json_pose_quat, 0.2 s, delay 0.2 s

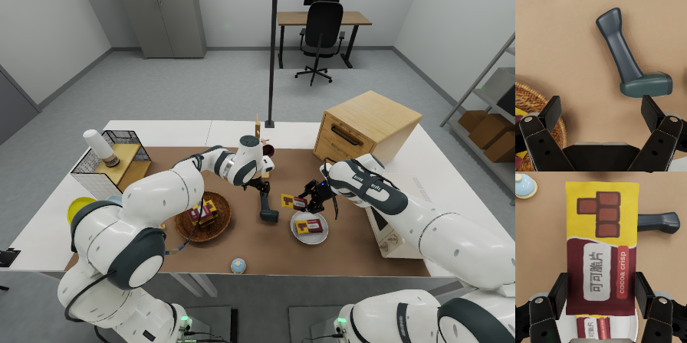R 402 -166 186, 1 61 -79, 100 -1 1, 66. L 486 43 152, 7 -2 -100, -36 -93 0, 87. Camera -81 17 964, 65 1 -76, 1 -100 -1
{"right": {"position": [0.402, -0.166, 0.186], "rotation": [0.224, -0.673, -0.666, -0.231], "gripper": 0.066}, "left": {"position": [0.486, 0.043, 0.152], "rotation": [0.006, 0.982, -0.184, 0.037], "gripper": 0.087}}

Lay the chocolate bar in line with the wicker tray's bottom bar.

{"right": {"position": [0.409, -0.150, 0.178], "rotation": [0.165, -0.681, -0.697, -0.155], "gripper": 0.026}, "left": {"position": [0.448, 0.075, 0.189], "rotation": [0.031, 0.938, -0.345, 0.036], "gripper": 0.088}}
